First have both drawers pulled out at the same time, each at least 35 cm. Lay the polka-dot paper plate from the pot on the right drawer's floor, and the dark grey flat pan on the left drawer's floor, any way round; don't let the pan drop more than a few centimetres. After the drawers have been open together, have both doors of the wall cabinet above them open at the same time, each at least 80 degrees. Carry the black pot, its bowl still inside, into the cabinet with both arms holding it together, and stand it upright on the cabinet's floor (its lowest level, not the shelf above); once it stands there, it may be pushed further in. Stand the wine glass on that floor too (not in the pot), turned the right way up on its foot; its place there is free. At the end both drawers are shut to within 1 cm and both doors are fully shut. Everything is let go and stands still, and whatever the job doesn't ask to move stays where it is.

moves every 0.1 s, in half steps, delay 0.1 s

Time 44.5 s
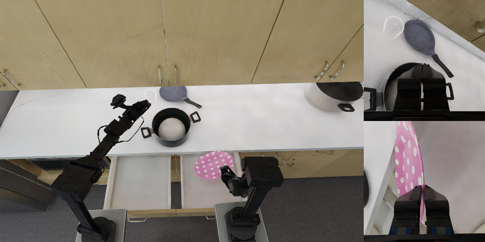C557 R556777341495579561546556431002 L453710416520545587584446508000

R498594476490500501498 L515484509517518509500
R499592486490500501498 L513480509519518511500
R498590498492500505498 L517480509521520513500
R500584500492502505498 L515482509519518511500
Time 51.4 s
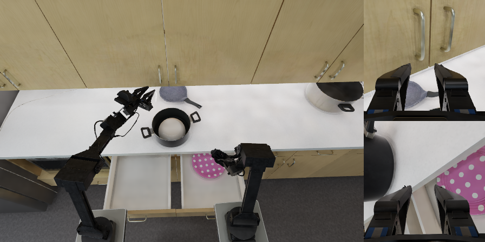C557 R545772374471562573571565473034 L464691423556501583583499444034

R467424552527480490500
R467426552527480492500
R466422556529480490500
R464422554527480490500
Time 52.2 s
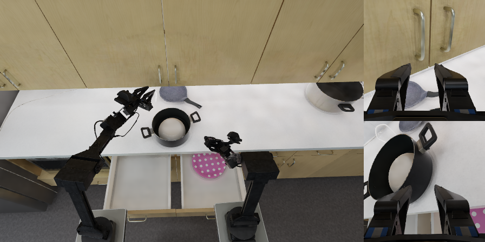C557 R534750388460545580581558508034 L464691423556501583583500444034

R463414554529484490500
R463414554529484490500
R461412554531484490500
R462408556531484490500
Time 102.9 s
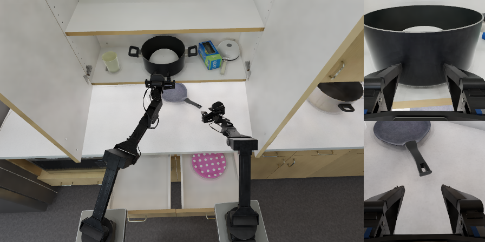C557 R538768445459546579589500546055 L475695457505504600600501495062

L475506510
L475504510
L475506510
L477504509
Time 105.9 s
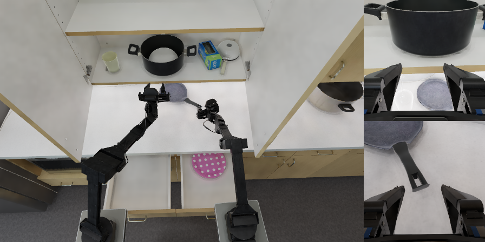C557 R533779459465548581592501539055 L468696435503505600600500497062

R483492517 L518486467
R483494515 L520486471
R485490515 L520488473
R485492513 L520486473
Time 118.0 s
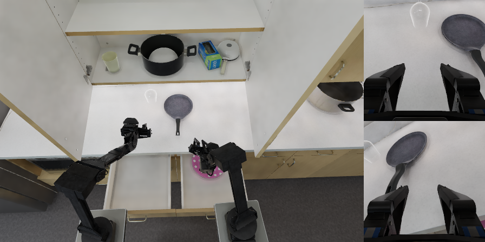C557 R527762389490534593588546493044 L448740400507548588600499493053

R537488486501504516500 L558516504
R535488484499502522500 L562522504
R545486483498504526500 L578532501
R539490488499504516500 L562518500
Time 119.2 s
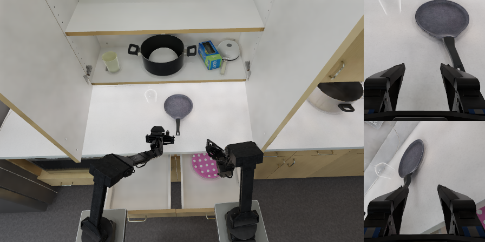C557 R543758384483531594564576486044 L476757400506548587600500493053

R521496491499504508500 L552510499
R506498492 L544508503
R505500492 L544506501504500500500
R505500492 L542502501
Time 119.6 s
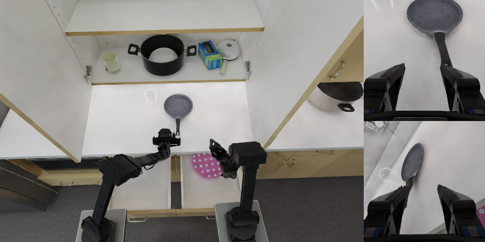C557 R545758383483530594561578486044 L482761399504548588600501495053

R504500494 L538498500
R504498496 L532496502504500498500
R504498498 L530494502
R504498500 L530494502
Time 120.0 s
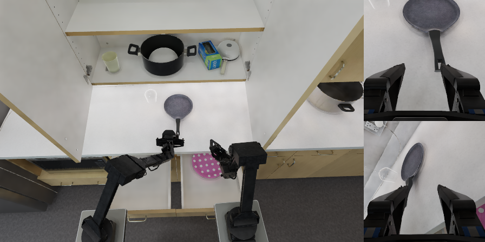C557 R545757383483531594561578485044 L486764399503547588600500496053

L530494500
L530494500
L526490500
L522486501
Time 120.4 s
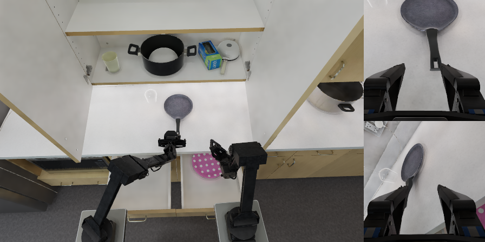C557 R545757383484531594561578485044 L488765399503547588600500496053

L516486503
L516486501
L516484501
L516486501
L514486501
L510490501
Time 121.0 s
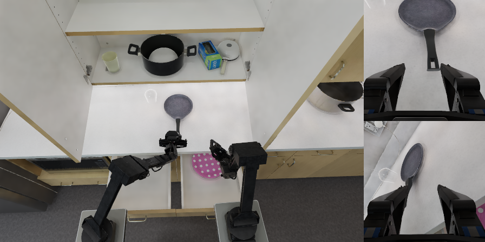C557 R545758383484531594561578485044 L490764399504546588600501495053

L504490502
L500494502
L500494502
L500494502
L500494502
L500494502
L500494502
hold
L500494502
L500496502
L502496500
L500496502
hold
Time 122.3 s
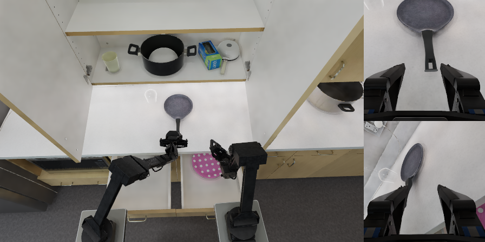C557 R545758383484531594561578485044 L490764399504546589600500495053

hold
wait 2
L507524514500496502500
L514544531502492500500
L510558525500492502500
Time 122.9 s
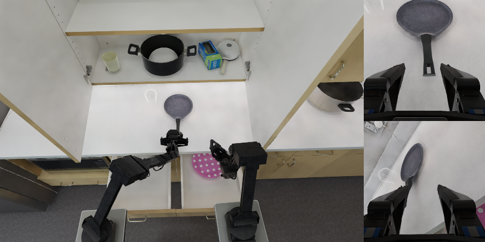C557 R545758383484531594561578485044 L492764403502544590600499498053

L505566520496492504500
L505562518496494504500
L503562516496496504500
L499556514496496504500
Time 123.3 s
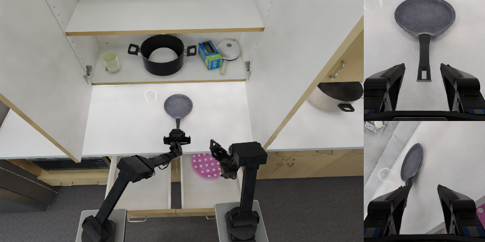C557 R545758383484531594561578485044 L494770407500544590600500500053

L495544508496496504500
L494538508
L492538507
L489538509
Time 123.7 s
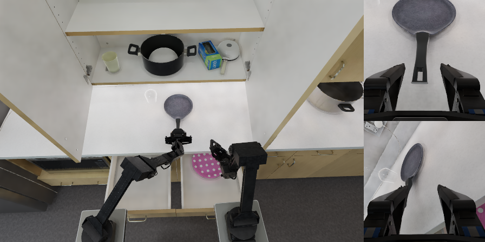C557 R545758383484531594561578485044 L495773409499544590600500501053

L487540509
L487540509
L487540509
L488536505
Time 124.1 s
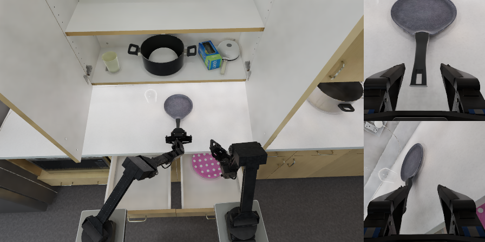C557 R545758383484531594561578485044 L495775411499544590600500501053

L488532501
L488530499
L488528497
L488530497
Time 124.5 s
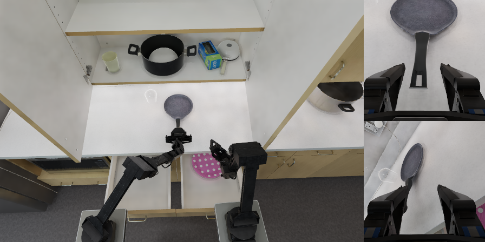C557 R545758383484531594561578485044 L495775412499544590600500501053

L488530495
L488520499
L494512500
L496506500
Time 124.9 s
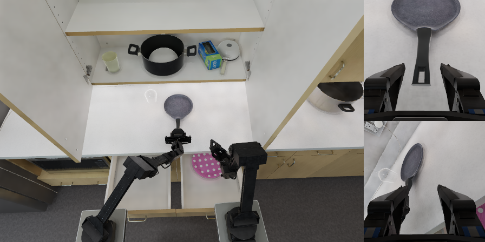C557 R545758383484531594561578485044 L494779411498546589600501502053

hold
hold
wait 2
L502498500500500500460
L502500498500500500460
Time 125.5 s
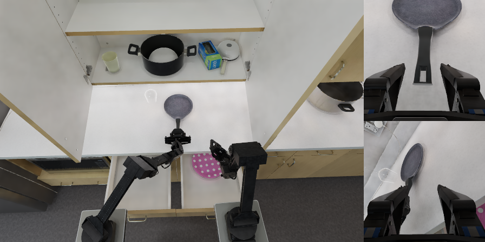C557 R545758383484531594561578485044 L494779411498546589600501502031

L502498500500500500462
L500500500500500500477
L500500500500500500477
L500502498500500500477
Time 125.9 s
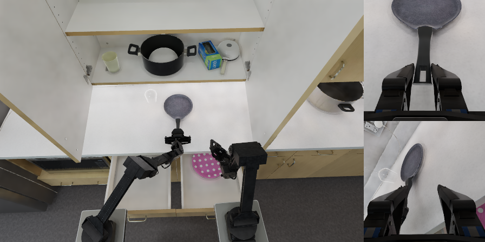C557 R545758383484531594561578485044 L494779411498546589600501502024

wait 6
L477498483500504500490
L452498467500508500490
L430492459500510500490
L422484463502510500490
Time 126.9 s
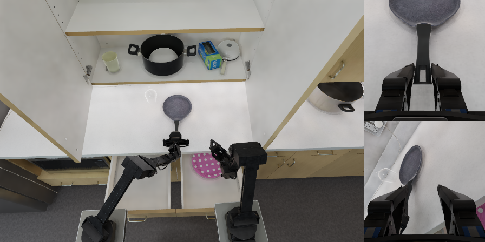C557 R545758383484531594561578485044 L487781405503546589600500496023

L418482465502510502490
L416482465502508502490
L420482463502508500490
L418482463502508500490
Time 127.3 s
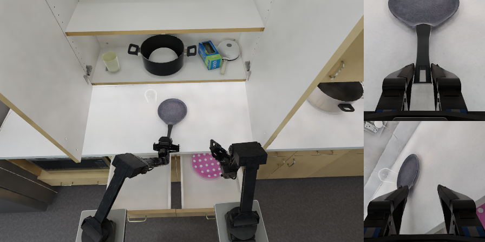C557 R545758383484531594561578485044 L475780397509546588599501490023

L420484461500508500490
L418486461500508500490
L418488461500508500490
L416488461502508500490
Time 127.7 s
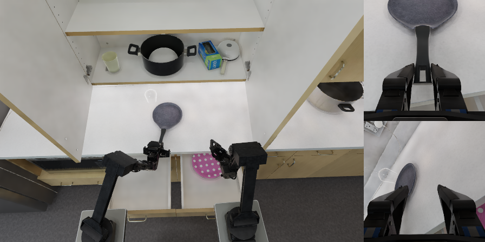C557 R545758383484531594561578485044 L465779391515546588599501483023

L416488461502506500490
L414488460500506500490
L416488461
L412488468
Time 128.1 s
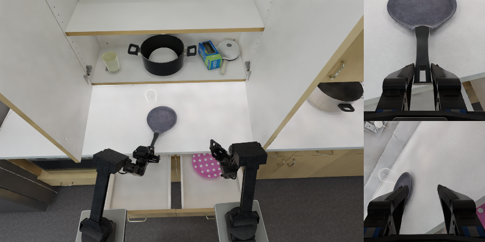C557 R545758383484531594561578485044 L452779383519546586597501478023

L409490474502492498490
L409488480502490498490
L405490488502482498490
L402490496500478498490
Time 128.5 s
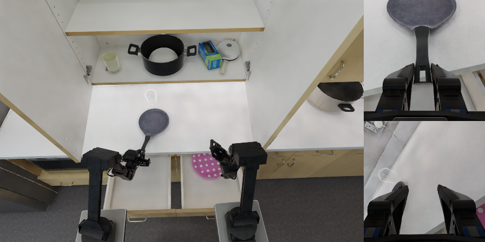C557 R545758383484531594561578485044 L438778380517546587598501480023

L402490500500476498490
L407492516500476500490
L414492533502476500490
L421492545502478500490
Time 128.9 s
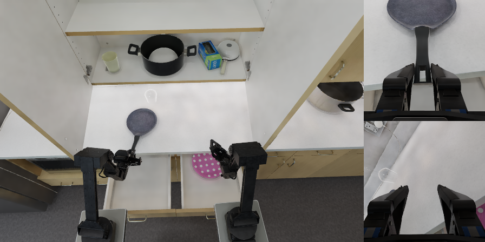C557 R545758383484531594561578485044 L423778383506546589600501493023

L428492558502482500490
L432494566500482500490
L436496566500484498490
L442500568500486498490
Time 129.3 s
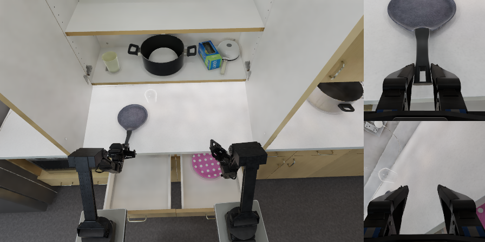C557 R545758383484531594561578485044 L415776393500545589600501500023

L447504571500486498490
L452504565500488500490
L463504570498490500490
L471504576498492500490
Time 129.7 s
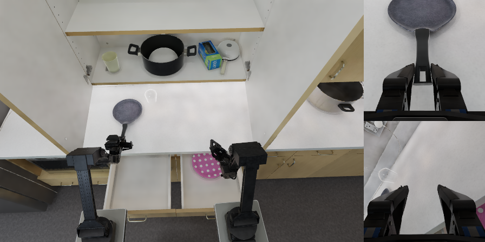C557 R545758383484531594561578485044 L408777405495545589600501505023

L480502563
L484502563
L489500573
L490500561
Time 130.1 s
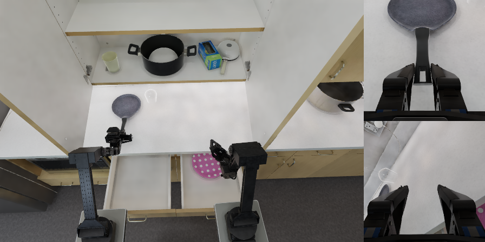C557 R545758383484531594561578485044 L407777417494546589600500507023

L494498564
L496498564500500500490
L496498562
L497496540
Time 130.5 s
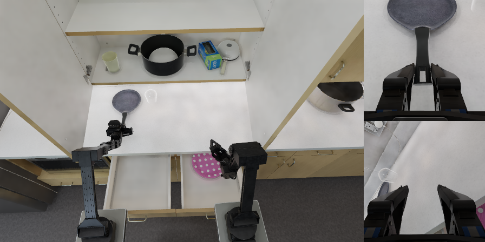C557 R545758383484531594561578485044 L406778428494546588600500507023

L498496534
L496494536
L498492536
L498492530
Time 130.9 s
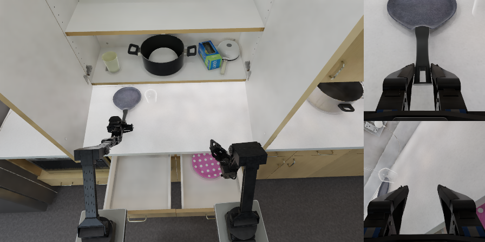C557 R545758383484531594561578485044 L406778433494547588600500507023

L498492526
L498492524
L498494524
L498492524
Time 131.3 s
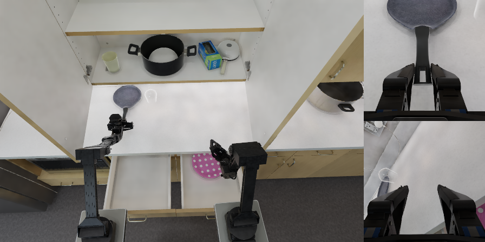C557 R545758383484531594561578485044 L406778436494547588600500507023

L501490522
L501490514
L501488510
L501490508
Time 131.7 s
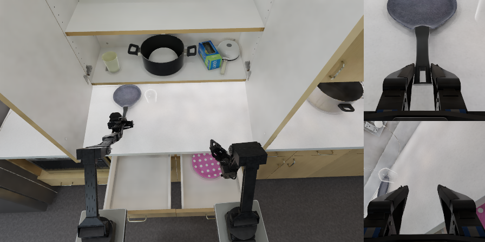C557 R545758383484531594561578485044 L406778438494547588600500507023

L501490508
L501490508
L502490506
L502492506
L500492504
